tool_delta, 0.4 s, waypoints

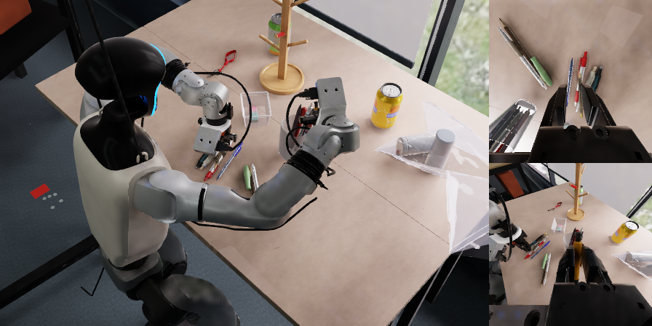R 152 825 817, -16 51 85, 98 1 18, 10. L -58 999 864, 2 100 -9, -94 5 35, 19. Camera 1069, 0 77 64, 100 0 0

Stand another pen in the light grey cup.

R500500500500500500490 L511491515492493514499
